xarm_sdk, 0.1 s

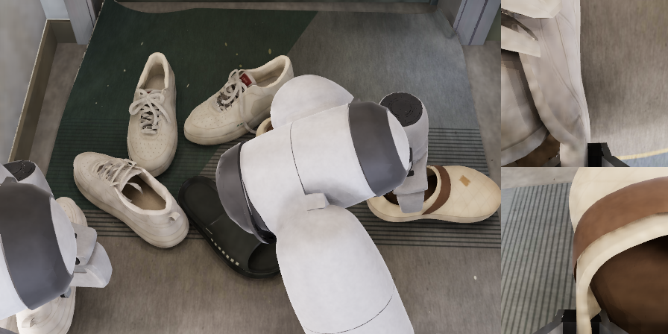R 537 -345 82, 19 -24 -95, -98 -5 -19, 6. L 271 303 110, -24 -4 -97, -8 -100 6, 5. Camera -170 -31 1133, 57 0 -82, 0 -100 0
right.set_servo_cartesian([537.1, -345.0, 82.5, -168.9, -14.3, -89.8])
right.set_gripper_position(62)
left.set_servo_cartesian([270.5, 303.3, 109.9, 176.2, 13.4, -5.2])
left.set_gripper_position(51)

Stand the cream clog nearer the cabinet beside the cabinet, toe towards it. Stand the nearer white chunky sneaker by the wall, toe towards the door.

right.set_servo_cartesian([538.7, -348.2, 68.6, -169.0, -14.4, -91.2])
right.set_gripper_position(0)
left.set_servo_cartesian([271.5, 306.9, 98.8, 176.7, 13.0, -6.0])
left.set_gripper_position(0)
